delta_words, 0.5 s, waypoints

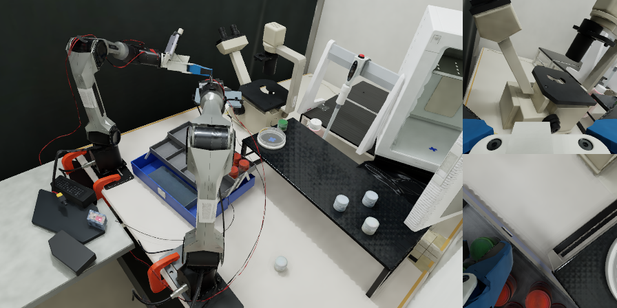R -4 735 867, 4 92 40, 100 -3 -4, 40. L -41 631 1173, 97 16 18, 23 -42 -88, 59. Camera 849, 4 67 74, 100 -7 0

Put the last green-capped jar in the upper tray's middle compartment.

R right 17 up 52 away 3 tipaway 5 cw 1 L right 0 tipaway 0 open 1
